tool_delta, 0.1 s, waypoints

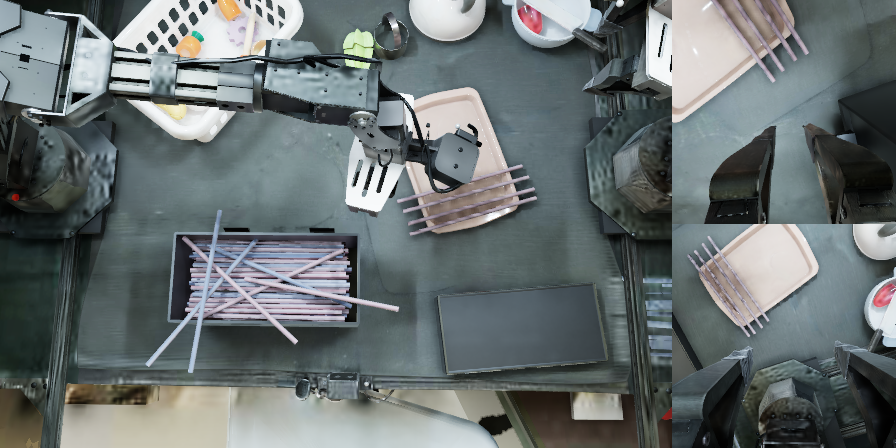R 273 560 302, -34 94 10, 28 0 96, 62. L 45 709 208, 17 98 -11, -29 -6 -96, 21. Camera 838, -3 98 21, 100 3 0

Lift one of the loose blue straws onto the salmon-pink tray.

R500499499499500501500 L486521496497498514501
